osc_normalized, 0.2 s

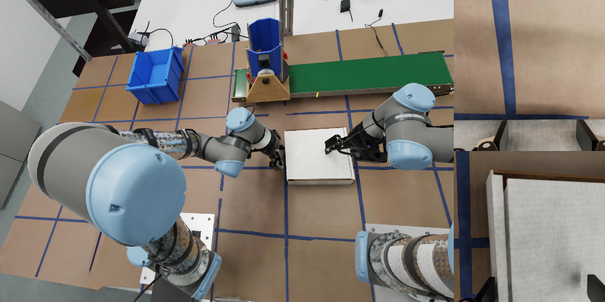R 354 -184 46, -2 37 -93, -4 93 37, 88. L 347 4 26, 1 -37 -93, 100 4 0, 70. Camera -2 2 859, 40 24 -89, 9 -97 -22

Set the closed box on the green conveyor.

[-0.001, 0.008, 0.001, 0.000, 0.000, 0.000, -1.00, -0.001, -0.005, -0.001, 0.000, 0.000, 0.000, -0.60]
